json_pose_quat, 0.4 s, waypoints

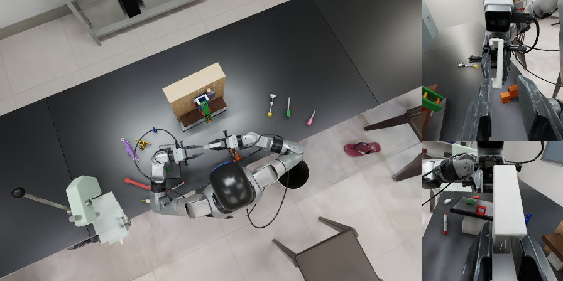R 205 -5 173, 25 97 -3, 95 -24 20, 15. L 203 40 193, -21 -98 -2, -96 21 -18, 22. Camera 17 69 1189, 20 -8 -98, -41 -91 -1
{"right": {"position": [0.205, -0.005, 0.173], "rotation": [0.370, -0.521, -0.491, -0.592], "gripper": 0.015}, "left": {"position": [0.203, 0.040, 0.193], "rotation": [0.502, 0.399, -0.593, 0.486], "gripper": 0.022}}

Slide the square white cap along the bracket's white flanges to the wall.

{"right": {"position": [0.202, -0.004, 0.170], "rotation": [0.377, -0.524, -0.488, -0.588], "gripper": 0.000}, "left": {"position": [0.197, 0.006, 0.194], "rotation": [0.514, 0.390, -0.589, 0.487], "gripper": 0.021}}
